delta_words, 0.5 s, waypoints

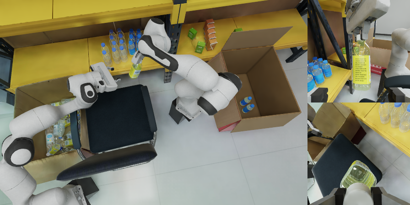R -89 957 630, -38 89 -24, 45 41 80, 30. L -240 979 545, 76 44 48, 53 0 -85, 73. Camera 1734, 0 94 34, 100 0 0

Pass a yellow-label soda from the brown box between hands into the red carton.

R right 200 down 37 away 70 tipaway 7 cw 19 tipright 15 close 30 L left 154 down 17 near 16 tipnear 15 ccw 18 tipleft 2 open 1
